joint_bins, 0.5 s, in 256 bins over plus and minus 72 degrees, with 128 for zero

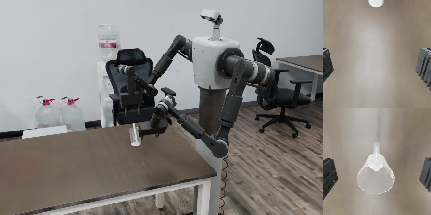R joints -56 83 66 -101 25 130 123, 457 -211 190, -2 -1 -100, -100 -1 2, 80. L joints -107 -86 121 -114 -45 97 40, 462 149 186, -1 -64 -77, -100 1 0, 80. Camera 949 1675 939, -32 -88 -34, -94 34 0

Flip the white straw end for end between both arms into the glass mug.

130 124 132 124 132 134 127 253 128 128 128 128 128 128 128 254
